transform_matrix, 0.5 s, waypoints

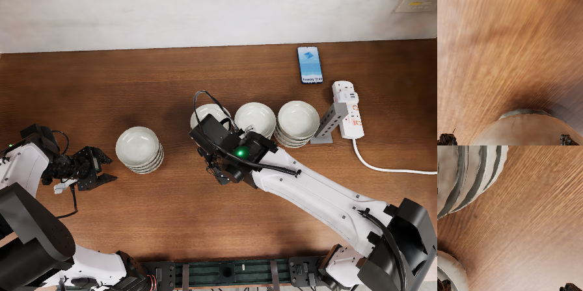R 279 36 141, 31 24 -92, -76 -52 -39, 51. L 282 333 65, 17 -42 -89, 95 32 3, 52. Camera 66 24 793, 36 0 -93, -4 -100 -1
right matrix: 0.570 -0.762 0.306 0.279 -0.821 -0.518 0.240 0.036 -0.025 -0.388 -0.921 0.141; gripper: 0.051
left matrix: -0.273 0.947 0.171 0.282 0.849 0.321 -0.420 0.333 -0.452 0.031 -0.891 0.065; gripper: 0.052

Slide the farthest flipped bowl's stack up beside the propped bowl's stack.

right matrix: 0.569 -0.764 0.304 0.278 -0.822 -0.516 0.241 0.036 -0.027 -0.387 -0.922 0.140; gripper: 0.052
left matrix: -0.338 0.917 0.213 0.298 0.744 0.399 -0.535 0.320 -0.576 -0.022 -0.817 0.044
